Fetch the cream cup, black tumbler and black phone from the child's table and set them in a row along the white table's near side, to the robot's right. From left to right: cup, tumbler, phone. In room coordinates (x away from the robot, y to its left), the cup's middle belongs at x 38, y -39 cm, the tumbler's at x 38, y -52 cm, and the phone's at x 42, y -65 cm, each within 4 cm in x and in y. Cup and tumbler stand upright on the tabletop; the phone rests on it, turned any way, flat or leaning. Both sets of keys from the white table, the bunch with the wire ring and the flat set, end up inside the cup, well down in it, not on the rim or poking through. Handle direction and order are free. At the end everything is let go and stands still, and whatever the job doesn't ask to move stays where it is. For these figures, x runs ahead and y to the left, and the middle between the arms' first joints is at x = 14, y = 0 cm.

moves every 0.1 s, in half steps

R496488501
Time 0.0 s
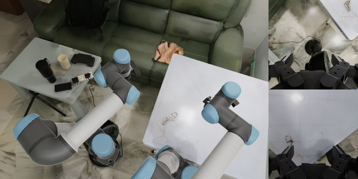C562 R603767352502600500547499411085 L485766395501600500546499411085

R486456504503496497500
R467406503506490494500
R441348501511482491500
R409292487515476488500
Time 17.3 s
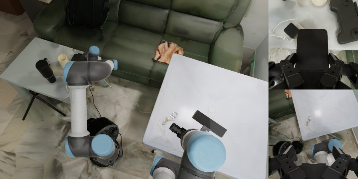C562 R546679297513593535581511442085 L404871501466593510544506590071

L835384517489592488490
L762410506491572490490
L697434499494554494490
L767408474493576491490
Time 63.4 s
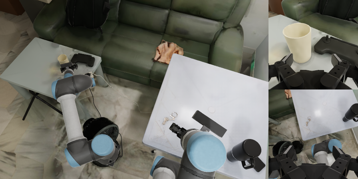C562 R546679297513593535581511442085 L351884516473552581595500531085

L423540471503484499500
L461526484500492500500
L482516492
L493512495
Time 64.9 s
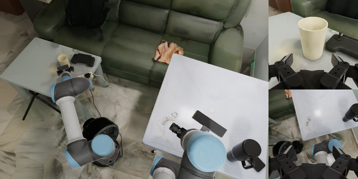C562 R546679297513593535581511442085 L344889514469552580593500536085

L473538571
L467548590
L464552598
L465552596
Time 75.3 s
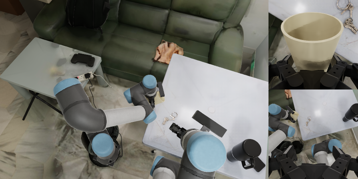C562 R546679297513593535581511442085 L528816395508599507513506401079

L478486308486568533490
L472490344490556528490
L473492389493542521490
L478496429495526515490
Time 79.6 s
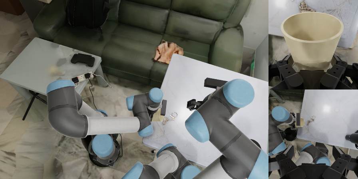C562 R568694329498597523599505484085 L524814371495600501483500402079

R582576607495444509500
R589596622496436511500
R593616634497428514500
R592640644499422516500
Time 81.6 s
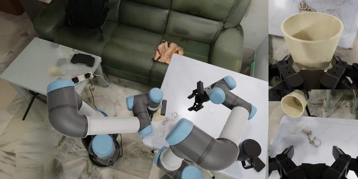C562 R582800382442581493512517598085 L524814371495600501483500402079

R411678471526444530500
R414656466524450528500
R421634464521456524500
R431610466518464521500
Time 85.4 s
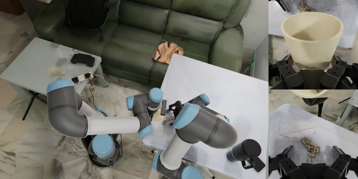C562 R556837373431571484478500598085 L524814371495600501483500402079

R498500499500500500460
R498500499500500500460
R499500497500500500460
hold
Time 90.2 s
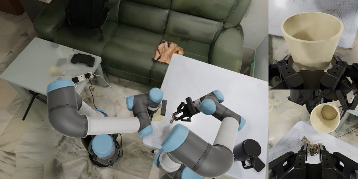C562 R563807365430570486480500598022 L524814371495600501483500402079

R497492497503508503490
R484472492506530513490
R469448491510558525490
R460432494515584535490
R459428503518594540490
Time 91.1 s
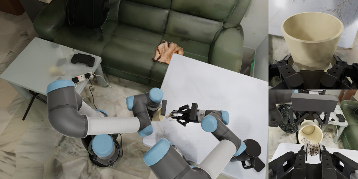C562 R558795365421554529529491595022 L524814371495600501483500402079

R495498502501510504490
R496500501
R496502501
R496502499
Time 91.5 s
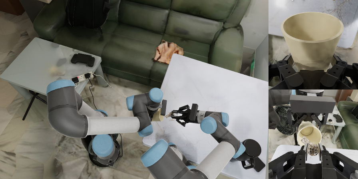C562 R557795365421553531532491594022 L524814371495600501483500402079

hold
hold
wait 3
R494506504
R479522512
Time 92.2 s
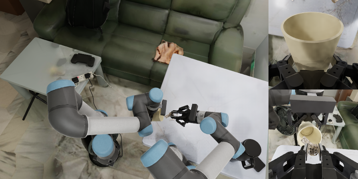C562 R557795365421553531532492594022 L524814371495600501483500402079

R454540522499500497490
R426556529
R403562530
R397558523
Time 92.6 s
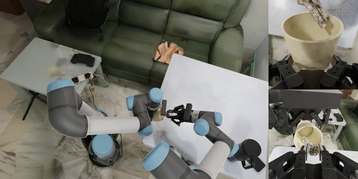C562 R550801368422554531532491594022 L524814371495600501483500402079

R408546515
R433530509
R457518502
R477510500
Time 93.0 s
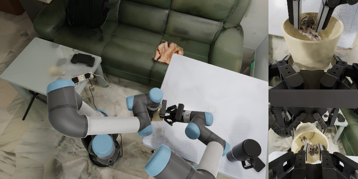C562 R541805369422554531532491594022 L524814371495600501483500402079

R487506500
R492502499
R496502501
hold
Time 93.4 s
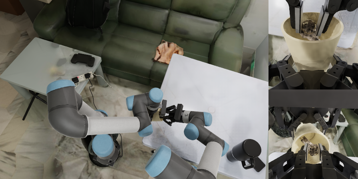C562 R540806369422554531532492594022 L524814371495600501483500402079

hold
hold
hold
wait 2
R500498500500500500514
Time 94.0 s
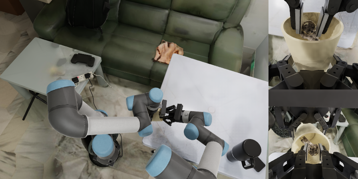C562 R540806369422554531532492594022 L524814371495600501483500402079

R500498500500500500507
R500498500500500500507
R500498500500500500507
hold
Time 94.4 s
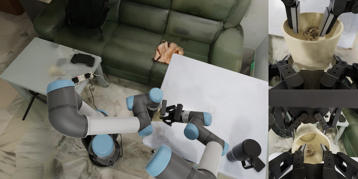C562 R540806369422554531532492594030 L524814371495600501483500402079

hold
hold
hold
hold
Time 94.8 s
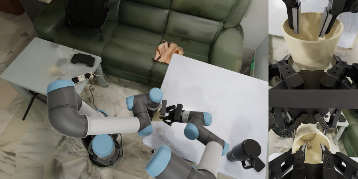C562 R540806369422554531532492594029 L524814371495600501483500402079

R511496500
R532486499
R560472493
R584456485
R598442475
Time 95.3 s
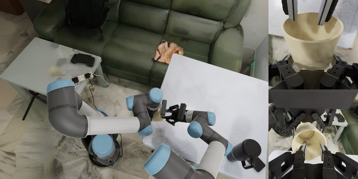C562 R546803369422554531532492594029 L524814371495600501483500402079

R593434469501500503500
R576442469
R550458477
R531474485
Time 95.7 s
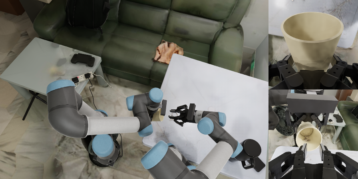C562 R555796366421553531532492594029 L524814371495600501483500402079

R516486491
R508494494
R505498498
hold
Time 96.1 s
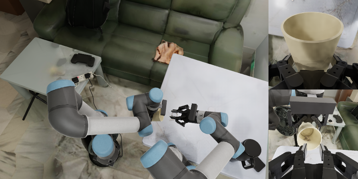C562 R556795365421553531532492594029 L524814371495600501483500402079

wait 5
R502502501501494498500
R506506500500482494500
R516514501498462489500
R528526505498438482500
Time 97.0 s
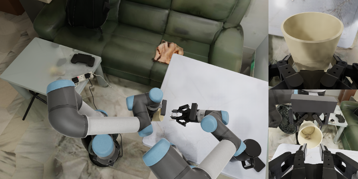C562 R558795365420555526525491596029 L524814371495600501483500402079

R542542514498414476500
R556562528497394472500
R567586544498378470500
R573608564497368472500
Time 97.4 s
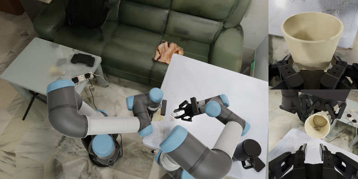C562 R564802367423564493484492598029 L524814371495600501483500402079

R572628580498364476500
R566640591496368480500
R553640592497378484500
R540628586496396488500
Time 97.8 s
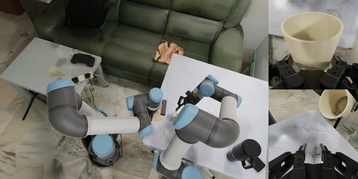C562 R572817377444570455435497576029 L524814371495600501483500402079

R525602568496422492500
R513570547498448495500
R505542527499470497500
R501522515501484498500
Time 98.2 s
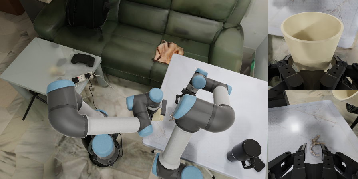C562 R575827384460571442418500557029 L524814371495600501483500402079

R498512506500492500500
R497506503
R497504501
hold
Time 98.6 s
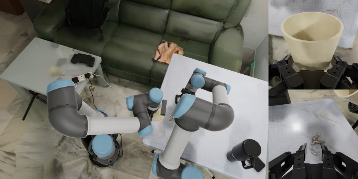C562 R575828384461571441416500554029 L524814371495600501483500402079

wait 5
R488516481
R463546447500504500500
R448560429
R454552437
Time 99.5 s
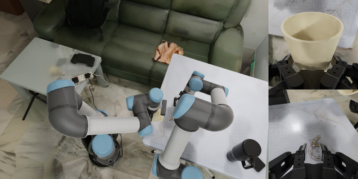C562 R572832380461570441416500555029 L524814371495600501483500402079

R465534454
R480518472
R490508486
R494502492
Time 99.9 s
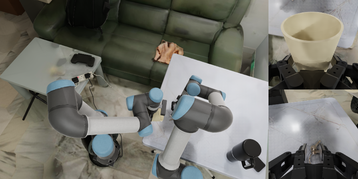C562 R569836376461570441417500555029 L524814371495600501483500402079

R497500497
hold
hold
hold
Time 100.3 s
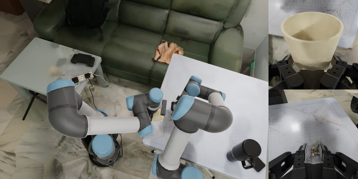C562 R568836375460571441417500556029 L524814371495600501483500402079

hold
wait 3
R500498500500500500470
R500498500500500500470
R500498500500500500470
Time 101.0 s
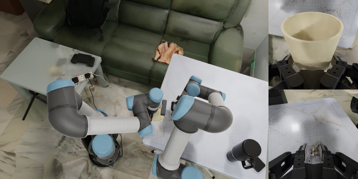C562 R568836375460571441417500556024 L524814371495600501483500402079

hold
R502500501500500500481
hold
hold
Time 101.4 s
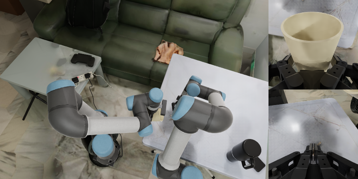C562 R568835375460571441417500556003 L524814371495600501483500402079

hold
R500488500
R500476500
R500464500
R500458500
R500454500
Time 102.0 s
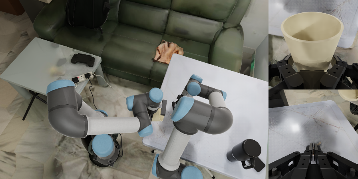C562 R568832375460571441417500556003 L524814371495600501483500402079

R500454500
R500464500
R500476500
R500486500
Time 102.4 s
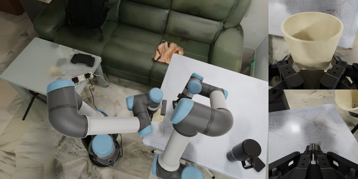C562 R568827375460571441417500556003 L524814371495600501483500402079

R500492500
hold
hold
hold
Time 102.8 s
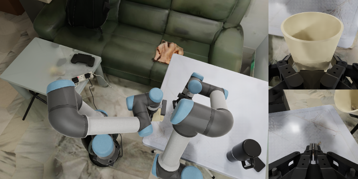C562 R568826375460571441417500556003 L524814371495600501483500402079

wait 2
R503488491497512501497
R506454470490538509497
R508408446483574518497
R508370433476606528497
R505354432474618531497
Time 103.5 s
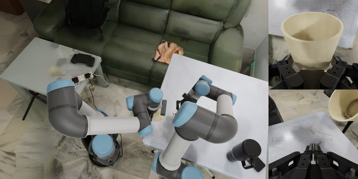C562 R569817370443565450434499575003 L524814371495600501483500402079

R502372446477606530497
R499408466484576522497
R498444480488548515497
R500472489493526508497
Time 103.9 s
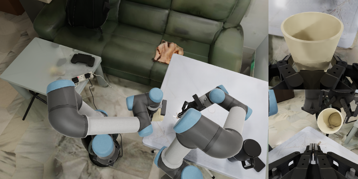C562 R570804365422555470464500593003 L524814371495600501483500402079

R500488494496512505497
R499496496497506501497
hold
hold
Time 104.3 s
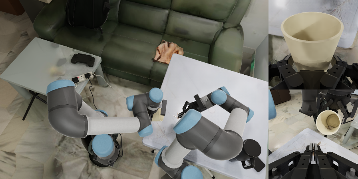C562 R570803365420554472468501595003 L524814371495600501483500402079

hold
hold
R478486497499512504497
R434456490491540514497
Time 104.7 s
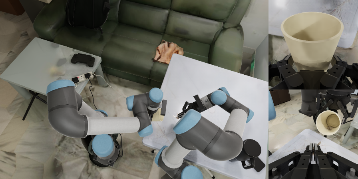C562 R569803364419553474470501595003 L524814371495600501483500402079

R395430485484566522497
R388426487481572525497
R412442491485558520497
R443462495489538513497
